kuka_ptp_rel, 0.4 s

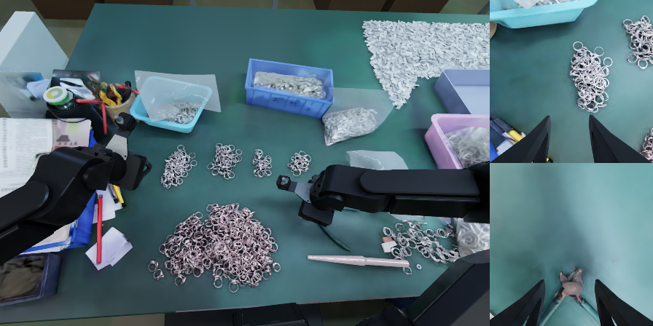R joints 50 138 -52 -130 -112 -12 65, 412 -167 23, 3 1 -100, 88 -47 2, 49. L joints -61 -117 77 123 105 34 -63, 524 237 105, 47 -22 -85, -42 -91 0, 37. Torso joints 240. Base. Camera 264 46 583, 46 -9 -88, -9 -99 6

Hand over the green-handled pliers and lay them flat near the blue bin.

R: PTP_REL {A1 0.88, A2 0.14, A3 0.48, A4 -0.16, A5 0.69, A6 -0.32, A7 -0.65}
R: GRIP(50.3)
L: GRIP(38.3)
